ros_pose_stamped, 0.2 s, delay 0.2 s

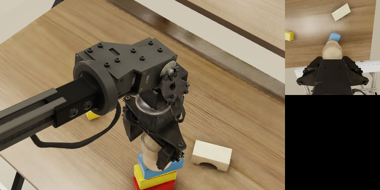R 226 -41 154, -3 0 -100, -14 -99 0, 46. Camera 25 -189 601, 46 37 -80, 63 -78 0
pose: {position: {x: 0.2255, y: -0.0406, z: 0.1544}, orientation: {x: -0.997, y: 0.070, z: 0.017, w: 0.001}}
gripper: {position: 0.0463}

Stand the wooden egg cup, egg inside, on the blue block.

pose: {position: {x: 0.2334, y: -0.0384, z: 0.1518}, orientation: {x: -0.998, y: 0.070, z: 0.009, w: -0.002}}
gripper: {position: 0.0319}
